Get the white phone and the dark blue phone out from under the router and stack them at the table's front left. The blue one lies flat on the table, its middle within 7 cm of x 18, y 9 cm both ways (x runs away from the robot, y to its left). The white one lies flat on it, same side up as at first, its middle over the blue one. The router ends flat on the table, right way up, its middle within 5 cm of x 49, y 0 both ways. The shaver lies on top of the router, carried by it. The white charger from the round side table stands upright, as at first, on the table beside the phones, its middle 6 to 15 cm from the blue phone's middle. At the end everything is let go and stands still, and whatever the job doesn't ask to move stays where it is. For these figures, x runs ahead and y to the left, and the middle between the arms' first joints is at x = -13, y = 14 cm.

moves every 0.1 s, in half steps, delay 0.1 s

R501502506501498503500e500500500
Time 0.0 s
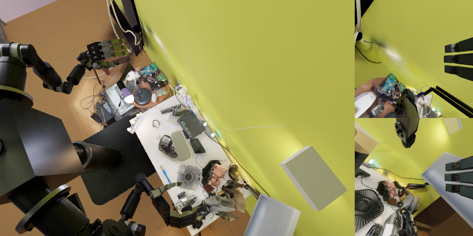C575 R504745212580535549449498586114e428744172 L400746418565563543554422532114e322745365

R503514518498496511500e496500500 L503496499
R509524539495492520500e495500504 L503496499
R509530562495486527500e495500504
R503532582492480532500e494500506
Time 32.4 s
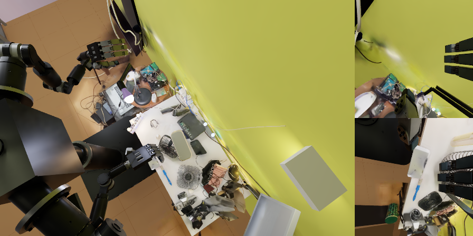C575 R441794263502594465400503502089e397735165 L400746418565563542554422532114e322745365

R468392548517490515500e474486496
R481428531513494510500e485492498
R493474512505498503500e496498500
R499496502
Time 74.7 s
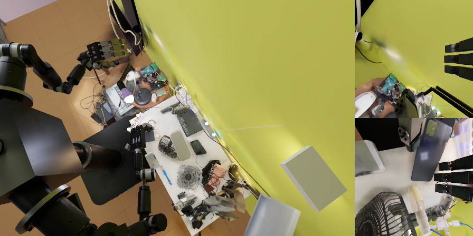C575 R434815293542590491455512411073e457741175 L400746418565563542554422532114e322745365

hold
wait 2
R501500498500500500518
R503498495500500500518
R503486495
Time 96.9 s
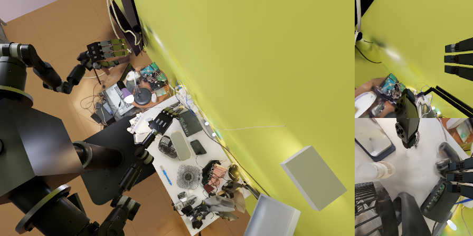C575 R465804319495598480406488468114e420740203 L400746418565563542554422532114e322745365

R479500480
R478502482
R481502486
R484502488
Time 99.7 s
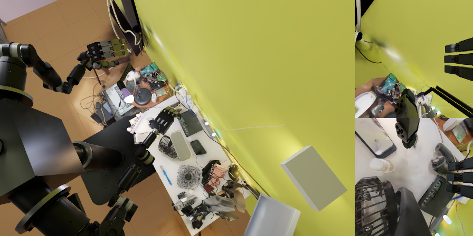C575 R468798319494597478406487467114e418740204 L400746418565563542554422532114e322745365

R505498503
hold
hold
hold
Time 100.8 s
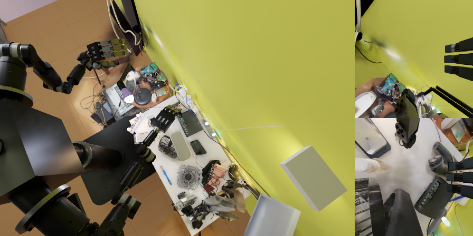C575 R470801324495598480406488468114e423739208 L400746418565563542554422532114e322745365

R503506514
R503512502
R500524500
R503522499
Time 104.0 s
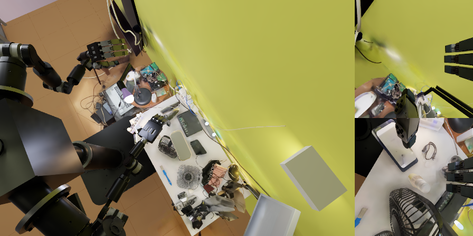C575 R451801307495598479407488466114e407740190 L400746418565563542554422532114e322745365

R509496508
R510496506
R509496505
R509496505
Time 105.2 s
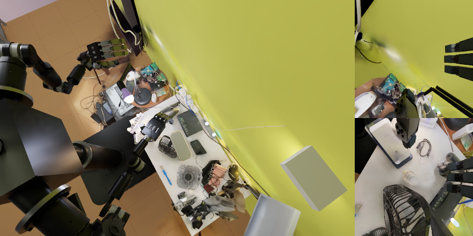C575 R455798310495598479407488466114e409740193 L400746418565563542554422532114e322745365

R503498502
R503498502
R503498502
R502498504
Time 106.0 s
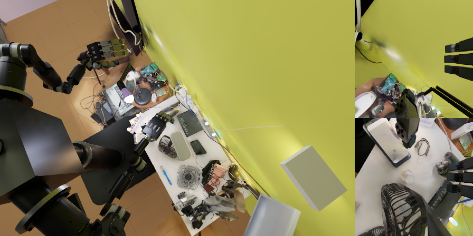C575 R457798311495598479407488466114e409740195 L400746418565563542554422532114e322745365

hold
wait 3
R505504510500502500500
R511508521500506500500
R510508525500508500500
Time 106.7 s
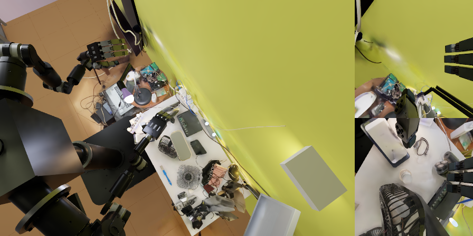C575 R458798312494598479406487467114e410740196 L400746418565563542554422532114e322745365

R510506525501508498500
R510506525501508498500
R510506525500510500500
R510506525502510501500
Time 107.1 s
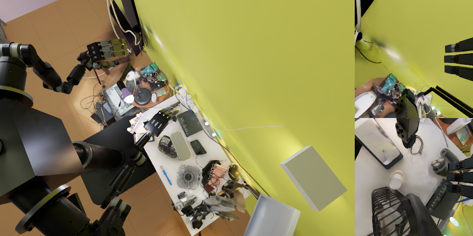C575 R460801318493598479404488474114e410738204 L400746418565563542554422532114e322745365

R509508524503508499500
R508506517
R503506507
R501516503
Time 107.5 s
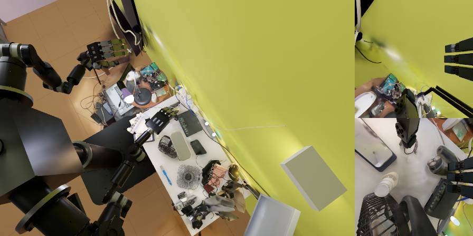C575 R462802321493598481403488478114e412737209 L400746418565563542554422532114e322745365

R500526500
R503516499
R503508499
R500510500
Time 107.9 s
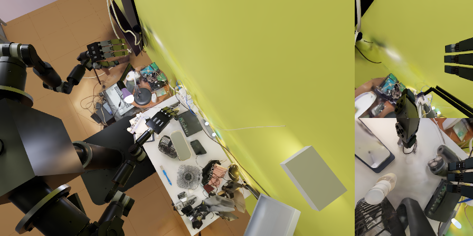C575 R462804322493598482403489478114e414737210 L400746418565563542554422532114e322745365

R491506492
R479502485
R474502482499498502500
R476502483
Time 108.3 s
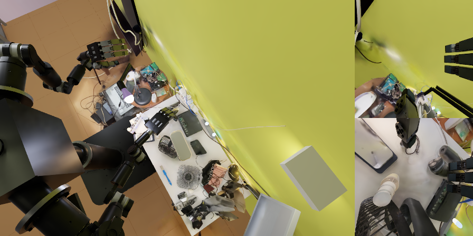C575 R459805320494598482403489477114e412737208 L400746418565563542554422532114e322745365

R486502489
R486502489
R480502483
R476502483497500501500
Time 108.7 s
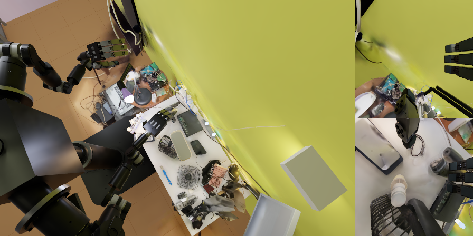C575 R457805317493598481403489477114e409737205 L400746418565563542554422532114e322745365

R477500481
R483500490e498504485
R486502489e501504484
R482502484501500503500
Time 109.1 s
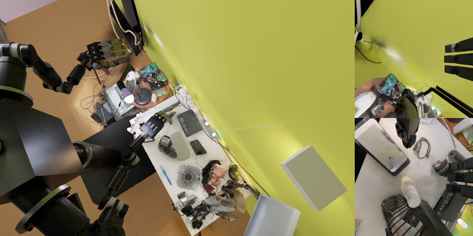C575 R453805314494598480403489477114e406737202 L400746418565563542554422532114e322745365

R480500483
R479500485
R484502488499498502500
R491502492
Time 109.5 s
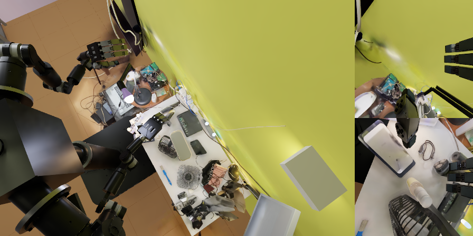C575 R449805311493598480403488477114e404737198 L400746418565563542554422532114e322745365

R493502496
R502492501
R509480505
R511476509
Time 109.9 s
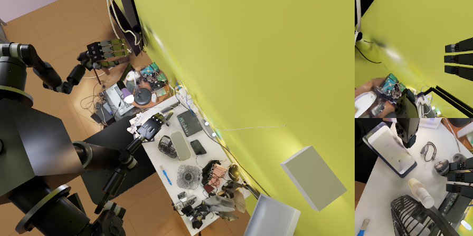C575 R449804310493597479404488476114e403737198 L400746418565563542554422532114e322745365

R510476511
R506484506
R505486508
R510480511
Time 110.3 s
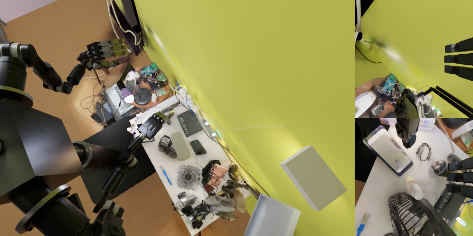C575 R450800312493597479404487476114e401736199 L400746418565563542554422532114e322745365

R506486509
R501496503
hold
hold
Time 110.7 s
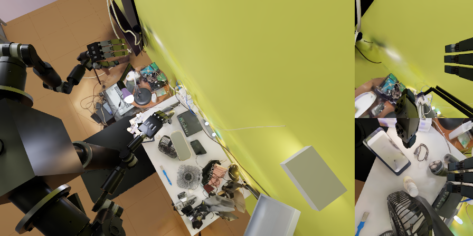C575 R451798313493598479404488476114e402736201 L400746418565563542554422532114e322745365

hold
R506508506
R512516515501500498500
R517518515504502498500
R513514510
R507516504
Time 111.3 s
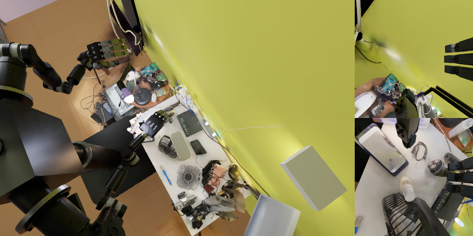C575 R454801315493598480403488477114e406737202 L400746418565563542554422532114e322745365

R502522501
R503516499
R503512499
R500516500
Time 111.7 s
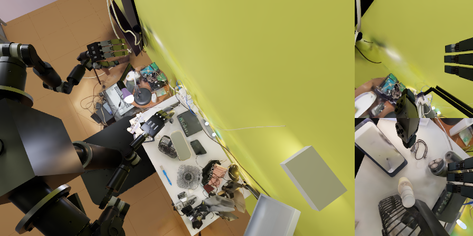C575 R454804316493598481403489477114e408738203 L400746418565563542554422532114e322745365

R493510493
R482504484
R478502479
R478502479497498501500
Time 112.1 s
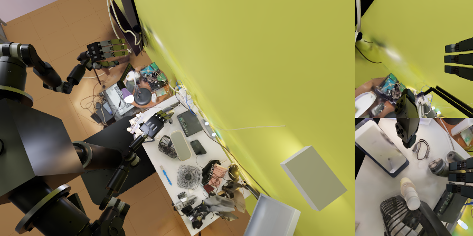C575 R452805314493598482403489477114e407738201 L400746418565563542554422532114e322745365

R486502489
R486502489
R480500483
R477500481
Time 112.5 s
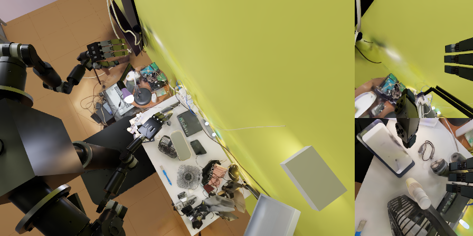C575 R449805311494598480403489476114e405738198 L400746418565563542554422532114e322745365

R476502483
R484502488
R489502491
R487502490499498502500e501504487
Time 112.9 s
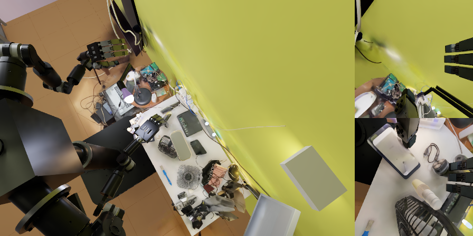C575 R445805308494598480403489476114e402737195 L400746418565563542554422532114e322745365

R498490496e501502491
R507480504
R509478508
R506484506
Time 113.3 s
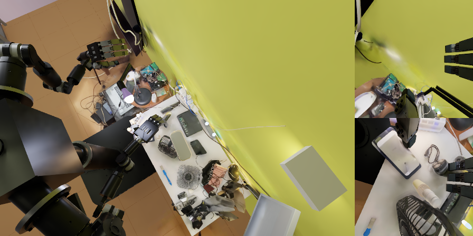C575 R445803308493598479404488475114e401737194 L400746418565563542554422532114e322745365

R507488511
R513486517
R513484520
R512486522
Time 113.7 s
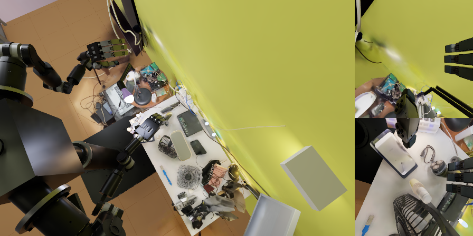C575 R447800310493597479404488475114e401736197 L400746418565563542554422532114e322745365

R508490514
R504496505
hold
hold
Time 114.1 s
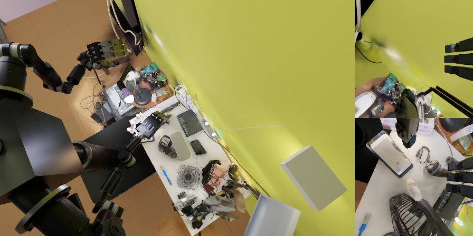C575 R448798312493598479404488475114e400735200 L400746418565563542554422532114e322745365

hold
R507498511490496494500
R513498520479492485500
R506494520486494489500
R508494521486492489500
R512496522479490485500
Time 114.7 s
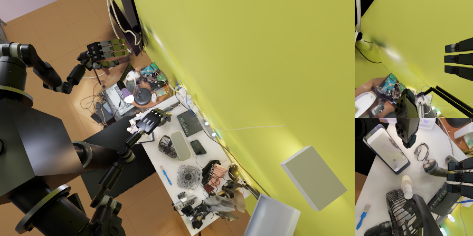C575 R451798315503595468404493472114e399733207 L400746418565563542554422532114e322745365

R509496520485494491500
R508496521486492489500
R512496522480488483500
R509496520486492489500
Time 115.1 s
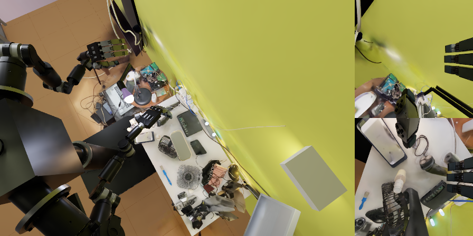C575 R454798319515588455406499466114e399728216 L400746418565563542554422532114e322745365

R509496520486492492500
R512496519482490487500
R506508513491496492500
R499524506
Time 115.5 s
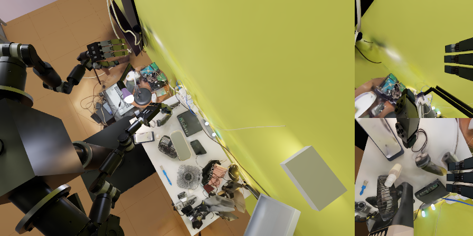C575 R455798324526580446409502460114e402725223 L400746418565563542554422532114e322745365

R503528499e531520496
R503518499e525516494
R503514499
R503514499
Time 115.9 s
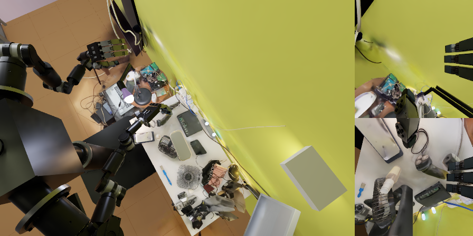C575 R455803323526580446408502460114e406727224 L400746418565563542554422532114e322745365

R511510493
R520510487499504502500
R523510486498506503500
R521510485498506503500
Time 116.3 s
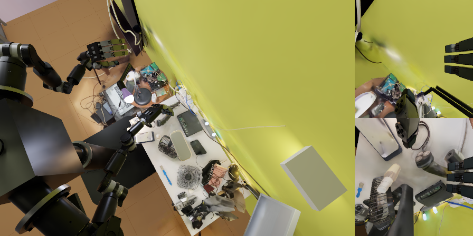C575 R459804322524580445407502462114e408728223 L400746418565563542554422532114e322745365

R515508488
R511508486499504502500
R500500500500500500500
R500500500500500500500
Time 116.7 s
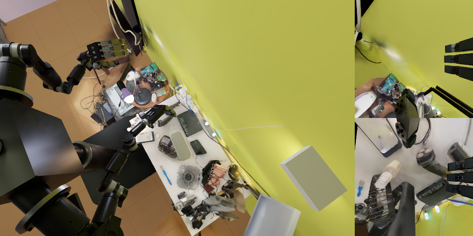C575 R461803322524580445407503463114e408728224 L400746418565563542554422532114e322745365

R497506498
R497500505
R498500503
hold
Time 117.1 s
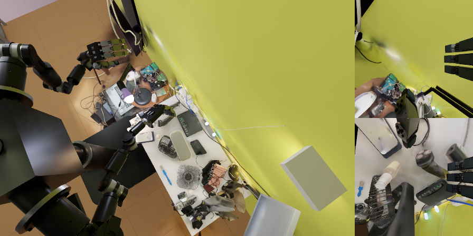C575 R460804322523580444407502463114e408728224 L400746418565563542554422532114e322745365

hold
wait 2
Re516514493
Re536526487
Re549530485
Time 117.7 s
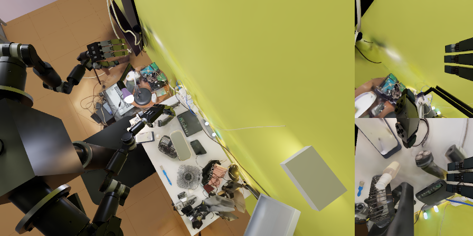C575 R459804322522581445407501464114e410729224 L400746418565563542554422532114e322745365

R508502495
R523504489495500492500
R537500485492498486500
R530496490492496486500
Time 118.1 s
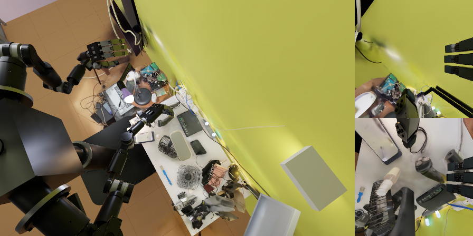C575 R457804323519582446407498464114e413731223 L400746418565563542554422532114e322745365

R518498494495498492500
R507500497
R504500498
hold
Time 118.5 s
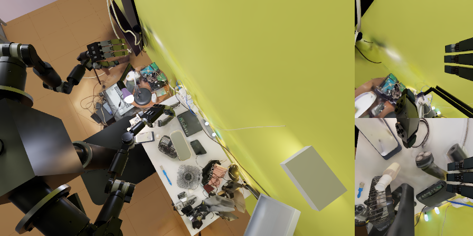C575 R460804322522580445407501463114e415732222 L400746418565563542554422532114e322745365

hold
hold
hold
R507508500501502498500
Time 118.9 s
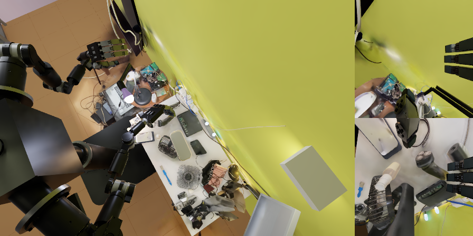C575 R460804322523580444407501463114e415732222 L400746418565563542554422532114e322745365

R514516499502504497500
R518514490501506498500
R520510482500506500500
R517510480500506500500
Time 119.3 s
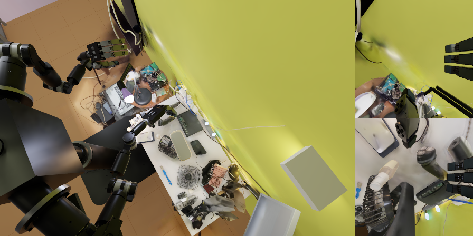C575 R464806321523580445406503466114e418732223 L400746418565563542554422532114e322745365

R513510482499508502500
R508506491
R504502490500504500500
R505502484
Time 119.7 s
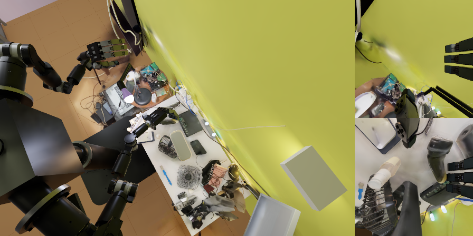C575 R466808318520580443404502470114e418733221 L400746418565563542554422532114e322745365

R505502484500504500500
R505502484500506500500
R504502486500506500500
R504502490
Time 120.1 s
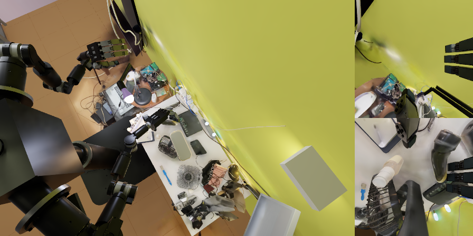C575 R467808315518580443404502474114e417734220 L400746418565563542554422532114e322745365

R501500491
R499500490500504500500
R499502490
R500500493500504500500
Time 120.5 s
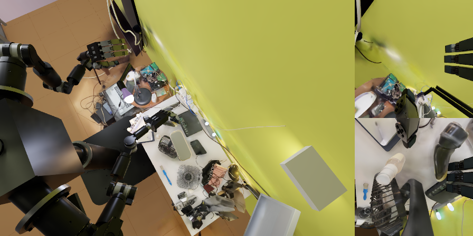C575 R467808312516580442403503476114e416734219 L400746418565563542554422532114e322745365

R498500492
R500500493
R500500493500502500500e508504495
R500500493
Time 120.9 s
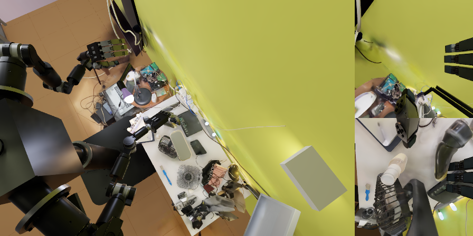C575 R467808311515580442402502478114e416734218 L400746418565563542554422532114e322745365

R499502494
R499502494500502500500
R499500494
R500500496500502500500
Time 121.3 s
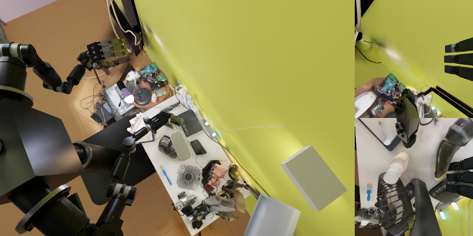C575 R467808310514580442402502479114e416735217 L400746418565563542554422532114e322745365

R500500496
R499500494500502500500
R499500494
R500500496
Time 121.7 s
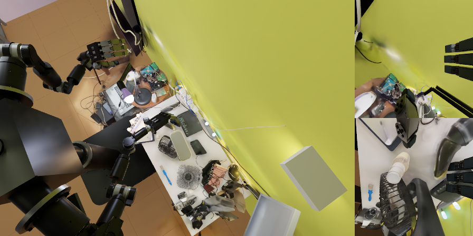C575 R467808309514580442402503480114e416735216 L400746418565563542554422532114e322745365

R499502494499502502500
R499502494
hold
hold
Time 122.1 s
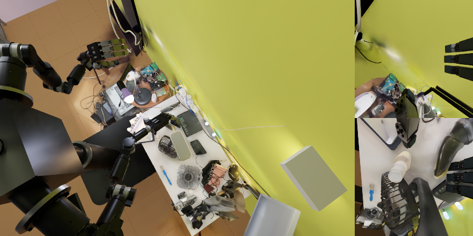C575 R467808308513580442402502481114e415735216 L400746418565563542554422532114e322745365

hold
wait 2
R509496505500500500493
R519490512500500500493
R523490512
